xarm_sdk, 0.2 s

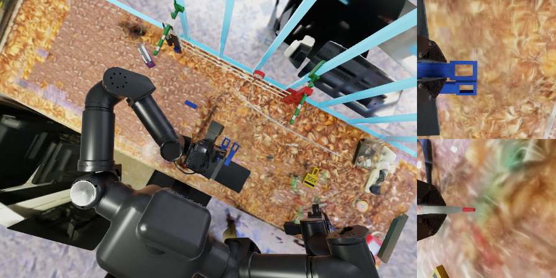R 266 -603 22, 36 -34 -87, 69 73 0, 11. L 267 -57 60, 20 -35 -92, 5 -93 36, 22. Camera 295 32 996, -1 -1 -100, 52 -86 0
right.set_servo_cartesian([266.1, -602.7, 22.2, 179.8, 30.0, 136.5])
right.set_gripper_position(90)
left.set_servo_cartesian([266.8, -56.6, 59.8, 158.5, -9.5, 6.8])
left.set_gripper_position(182)

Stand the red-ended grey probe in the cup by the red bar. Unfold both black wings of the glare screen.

right.set_servo_cartesian([266.1, -602.6, 22.1, 179.8, 30.0, 136.6])
right.set_gripper_position(0)
left.set_servo_cartesian([267.9, -42.7, 75.9, 150.0, -8.8, 8.5])
left.set_gripper_position(128)
